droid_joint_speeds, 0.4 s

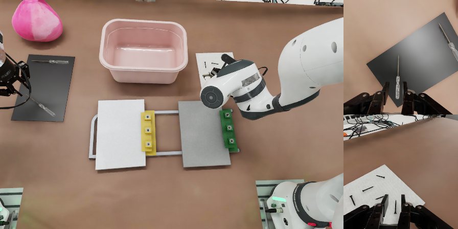R joints 44 21 -10 -136 -86 137 151, 500 -353 61, 61 -45 -66, -61 -79 -2, 25. L joints -32 -6 16 -154 1 149 -70, 399 419 118, 0 0 -100, 80 -60 0, 27. Camera 10 -9 859, 37 -11 -92, -4 -99 10

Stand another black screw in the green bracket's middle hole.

[0.00, 0.01, 0.00, 0.00, -0.02, -0.01, 0.03, 0.70, 0.00, 0.00, 0.00, 0.00, 0.00, 0.00, 0.00, 0.68]
